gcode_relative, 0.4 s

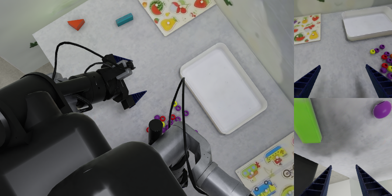R 130 -90 38, -23 -30 -93, 79 -61 0, 55. L 249 240 99, 80 -12 -59, -17 -99 -3, 103. Camera 133 14 1114, 10 15 -98, 83 -56 0

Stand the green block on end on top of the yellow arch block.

T1 G91 G1 X8.1 Y82.4 Z31.4 A7.2 B-5.5 C-0.2 S55.8
T2 G91 G1 X5.0 Y18.1 Z3.5
